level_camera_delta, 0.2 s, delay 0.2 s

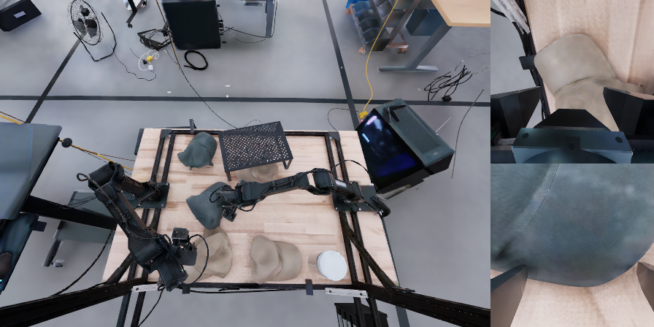R -60 896 231, -34 92 18, 45 -1 89, 80. L -236 800 -7, 8 99 -11, 10 11 99, 80. Camera 927, 0 90 43, 100 0 0

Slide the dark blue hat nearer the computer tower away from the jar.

R455499506505500511500 L500500500
